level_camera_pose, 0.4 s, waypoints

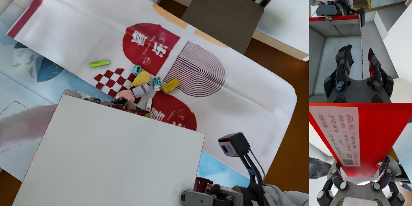R 41 396 -74, -98 0 20, 0 100 0, 119. L -29 430 53, 83 -51 -24, 26 -2 97, 43. Camera 754, 0 97 22, 100 0 0
R510599232402500520500600500119 L493608263583449476526498597043

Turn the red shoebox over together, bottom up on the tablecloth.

R513598231402500520500600500113 L487616265583450477524495597044
